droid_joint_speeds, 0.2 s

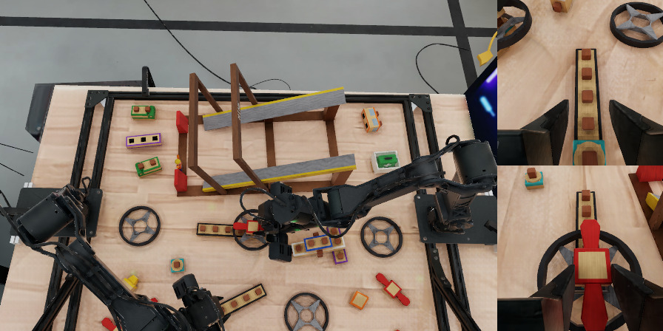R joints 7 107 54 8 6 5, -33 0 65, 2 71 -71, 100 -4 -1, 30. L joints -46 119 77 -30 -42 -65, -223 80 64, 32 -63 -71, -89 -45 -1, 35. Camera -289 24 1029, 40 0 -92, 2 -100 1

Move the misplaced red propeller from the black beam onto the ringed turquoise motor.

[0.01, 0.02, -0.04, 0.06, 0.01, 0.01, 0.84, 0.00, 0.00, 0.00, 0.00, 0.00, 0.00, 0.56]
